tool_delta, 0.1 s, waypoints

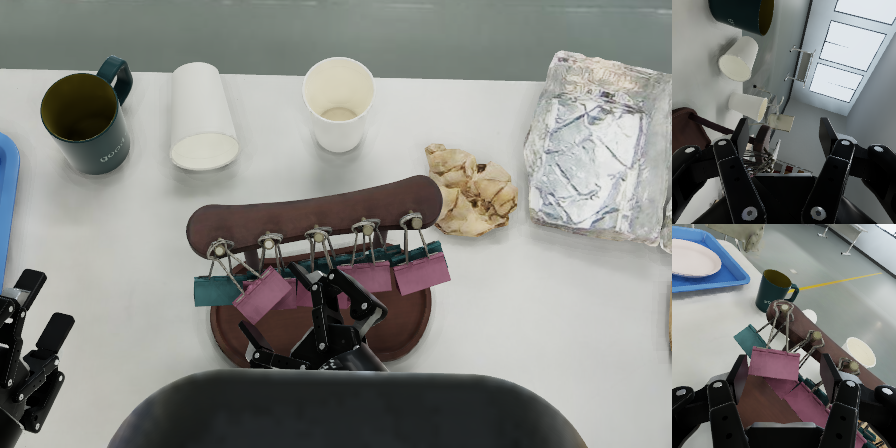R -57 960 285, -52 40 75, 64 -39 66, 68. L -255 937 278, 33 22 92, -15 -95 29, 67. Camera 1149, 0 94 35, 100 0 0

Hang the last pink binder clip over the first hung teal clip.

R493520456500499499501 L500500500500500501501
